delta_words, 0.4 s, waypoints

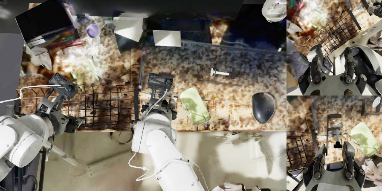R 54 1007 296, 11 78 62, 98 1 -19, 53. L -202 919 245, 31 82 48, 84 0 -54, 66. Camera 1055, 0 95 31, 100 0 0

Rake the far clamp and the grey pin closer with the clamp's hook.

R left 4 down 4 near 25 tipaway 0 close 40 L right 0 open 1
